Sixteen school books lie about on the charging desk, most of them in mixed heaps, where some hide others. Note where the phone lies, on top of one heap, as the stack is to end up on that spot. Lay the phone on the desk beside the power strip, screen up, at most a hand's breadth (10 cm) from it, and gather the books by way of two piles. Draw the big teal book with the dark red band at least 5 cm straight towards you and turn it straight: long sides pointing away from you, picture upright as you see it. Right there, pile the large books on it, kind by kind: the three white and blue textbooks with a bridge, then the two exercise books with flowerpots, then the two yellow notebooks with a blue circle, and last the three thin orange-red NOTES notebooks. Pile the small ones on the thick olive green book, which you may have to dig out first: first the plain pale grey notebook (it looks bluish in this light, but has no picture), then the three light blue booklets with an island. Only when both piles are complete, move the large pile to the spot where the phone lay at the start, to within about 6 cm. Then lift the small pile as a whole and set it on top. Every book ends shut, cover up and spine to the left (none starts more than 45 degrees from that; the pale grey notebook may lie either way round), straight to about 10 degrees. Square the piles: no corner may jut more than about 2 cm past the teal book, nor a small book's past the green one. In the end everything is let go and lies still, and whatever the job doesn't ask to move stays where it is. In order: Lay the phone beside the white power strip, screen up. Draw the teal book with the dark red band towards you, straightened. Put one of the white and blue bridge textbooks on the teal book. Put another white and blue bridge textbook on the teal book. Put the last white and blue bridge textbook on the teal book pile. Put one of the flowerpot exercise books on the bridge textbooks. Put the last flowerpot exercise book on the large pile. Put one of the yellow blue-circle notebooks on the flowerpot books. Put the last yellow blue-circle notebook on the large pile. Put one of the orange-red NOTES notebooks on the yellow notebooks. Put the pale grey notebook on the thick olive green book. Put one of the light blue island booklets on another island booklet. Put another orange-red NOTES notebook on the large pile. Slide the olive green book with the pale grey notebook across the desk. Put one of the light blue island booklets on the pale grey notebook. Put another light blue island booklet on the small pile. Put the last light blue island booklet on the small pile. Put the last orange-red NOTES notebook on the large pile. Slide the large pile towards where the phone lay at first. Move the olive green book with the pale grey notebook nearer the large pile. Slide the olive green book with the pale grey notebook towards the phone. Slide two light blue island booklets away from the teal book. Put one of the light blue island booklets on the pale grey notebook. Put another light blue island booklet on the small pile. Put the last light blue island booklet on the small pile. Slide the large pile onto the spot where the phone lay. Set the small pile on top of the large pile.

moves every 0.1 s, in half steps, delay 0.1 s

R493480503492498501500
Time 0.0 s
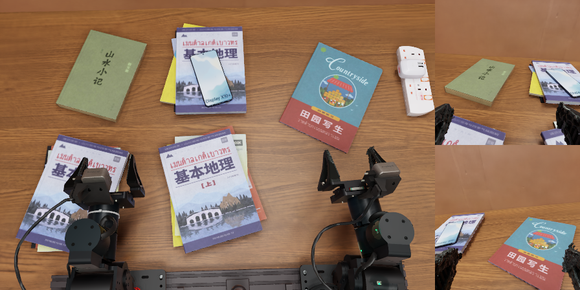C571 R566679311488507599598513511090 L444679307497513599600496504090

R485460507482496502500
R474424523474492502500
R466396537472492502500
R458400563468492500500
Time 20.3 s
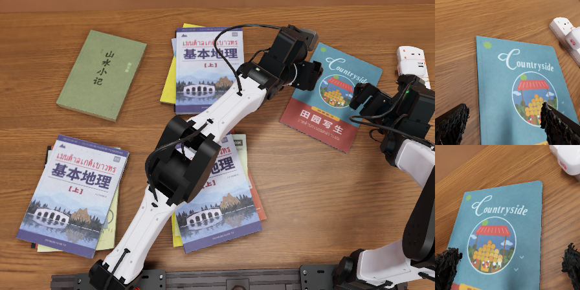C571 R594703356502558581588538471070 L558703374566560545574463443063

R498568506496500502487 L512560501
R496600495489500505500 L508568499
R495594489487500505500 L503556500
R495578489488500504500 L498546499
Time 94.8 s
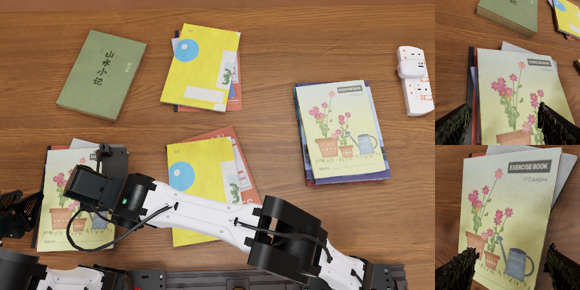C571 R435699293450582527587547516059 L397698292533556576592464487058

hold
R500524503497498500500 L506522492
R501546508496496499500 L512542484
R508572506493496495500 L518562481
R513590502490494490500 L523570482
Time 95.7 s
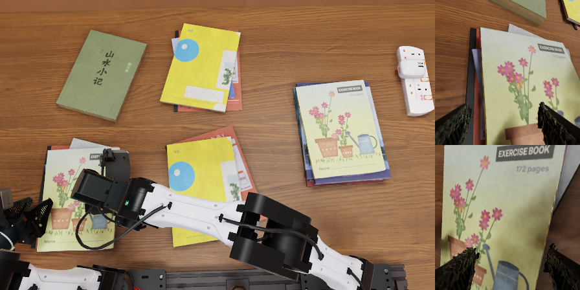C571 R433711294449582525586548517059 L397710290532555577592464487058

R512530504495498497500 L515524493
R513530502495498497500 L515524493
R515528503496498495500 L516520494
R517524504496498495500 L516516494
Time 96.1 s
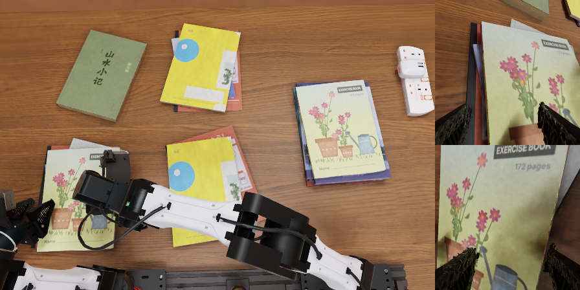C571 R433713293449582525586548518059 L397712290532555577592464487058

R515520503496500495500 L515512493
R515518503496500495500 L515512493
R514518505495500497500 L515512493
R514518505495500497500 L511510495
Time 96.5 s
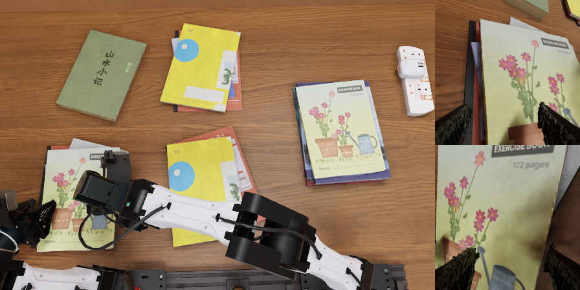C571 R433714293449582525586548518059 L399713290533555577592463487058

R512516504 L505506496
R506510502 L502504497
R503504500
hold
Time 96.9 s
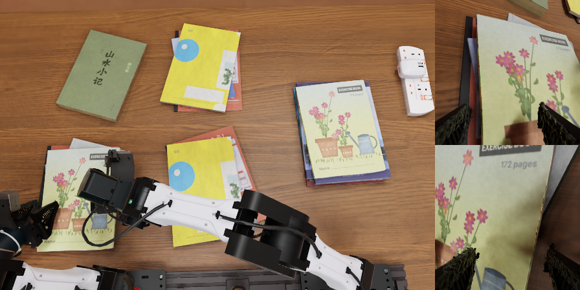C571 R434716294450584523587547517059 L399713289533556576592463487058

hold
hold
hold
R488498489 L510500507
R477498477 L518498513501498498500
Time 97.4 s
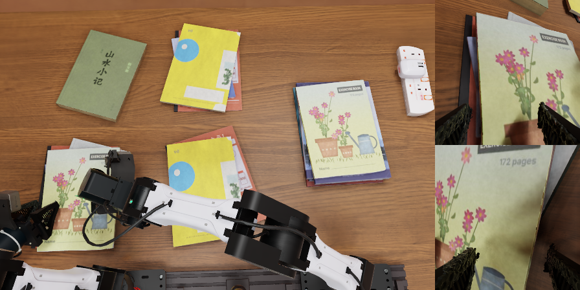C571 R435716294450584523587547517059 L399714289533556576592464487058

R469490471500496503500 L526498511500498493500
R462472471499496509500 L525492510500498490500
R462462473499496512500 L519488511499500492500
R465460480499498512500 L516488512500502493500
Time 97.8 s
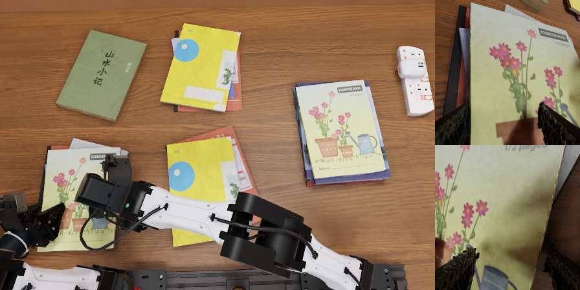C571 R432717291450584522586547518059 L402716289533556576591461489058

R465458480498496513500 L520490509499502492500
R457450477497496518500 L527490510498502489500
R456432479499496519500 L525482510500502490500
R456414479499496522500 L522472511500502493500
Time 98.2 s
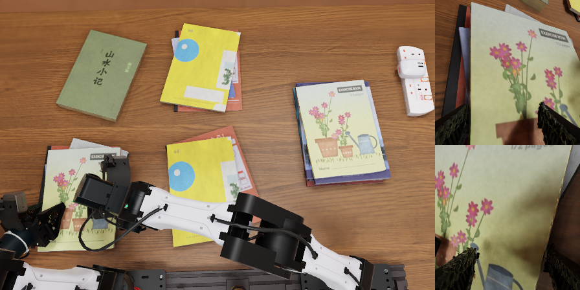C571 R432717291450584522587547518059 L402715289533556576591460490058

R453388479500496524500 L521456512502502494500
R451364480500494527500 L517444514503502495500
R451342480501494530500 L513432516505502496500
R448322480503494534500 L511422520507502497500
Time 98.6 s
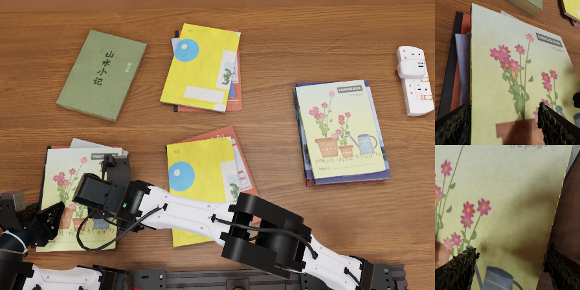C571 R433714291453586521588544517059 L403709289534556576591459490058

R465312483503494534500 L525414523507502497500
R482306487504494532500 L540408526508502496500
R517322497504494532500 L578422535510502493500
R542344510507494532500 L608438542510502490500
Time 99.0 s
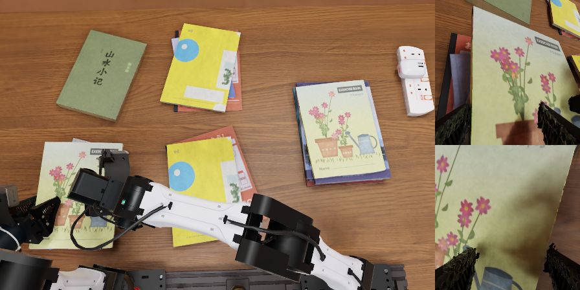C571 R436703292452585521588545517059 L406698291532555577592463488058

R558376512506494529500 L629460542510502483500
R555400509508492527500 L633470537508502474500
R546414501507488525500 L625476532506502467500
R538418495505486523500 L621474527504504463500
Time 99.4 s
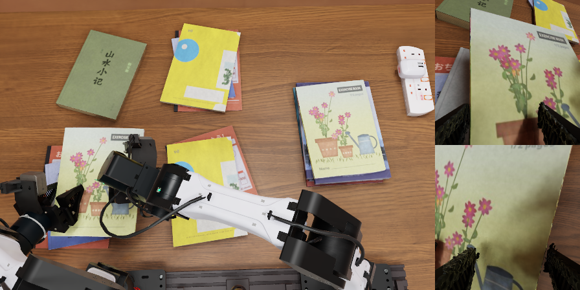C571 R455698298452584526588546515059 L425694297532554578593468483058

R527418492506486526500 L616474523504506463500
R523418492506484526500 L615474518502508462500
R519420491504484525500 L614480512499510463500
R514418490506482526500 L615482508497512463500
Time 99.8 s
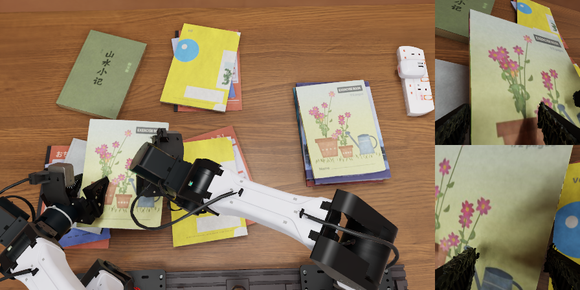C571 R467699302454584528589544514059 L437693301536551578592467480058

R511416491505482528500 L614486505493512465500
R512414489506482529500 L616488501490514466500
R510414490505480531500 L615490500489514468500
R507414490507480532500 L613492499489514468500
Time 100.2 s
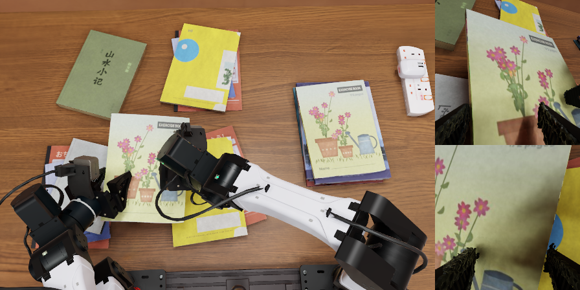C571 R479699305455585529589543514059 L450691303538551577591466477058

R503416490507478532500 L612492498489512470500
R501416488507478532500 L610492497488512472500
R501416488507478532500 L609490498488510475500
R501416488507476532500 L609488498490510476500
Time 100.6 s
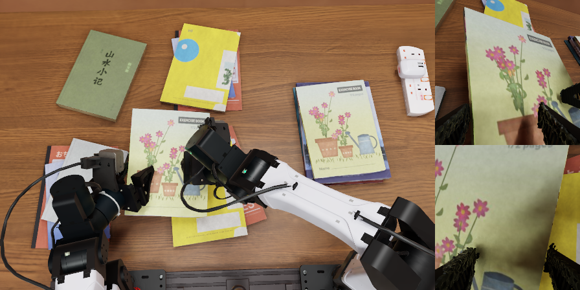C571 R490699308457585531590541513059 L460691306539552576591464477058

R505418489507474532500 L613484504490510476500
R510420490507474532500 L616482506489510478500
R521424491507472532500 L629480508489510478500
R530424492507472532500 L641466516493510478500
